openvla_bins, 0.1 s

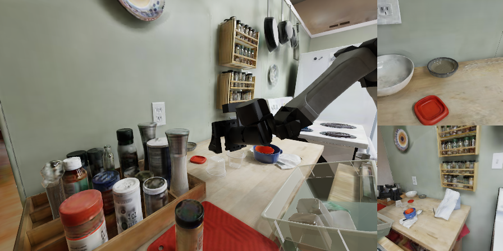R 113 79 545, -46 6 89, 88 -12 47, 74. Camera 289, -1 -98 -20

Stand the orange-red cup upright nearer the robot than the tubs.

137 126 132 118 126 123 255
